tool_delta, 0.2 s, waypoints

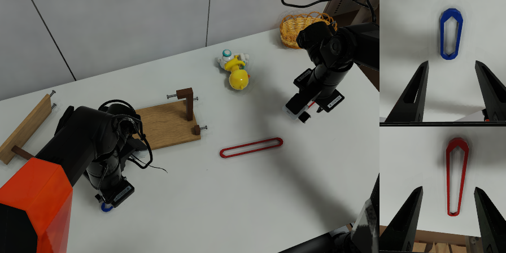R 311 610 416, 12 98 15, -62 -4 78, 51. L -175 610 174, -13 98 -12, 74 2 -67, 50. Camera 660, 0 87 49, 100 0 0

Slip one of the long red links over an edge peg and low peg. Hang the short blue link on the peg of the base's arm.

R493509508504501493499 L513500507498498503501
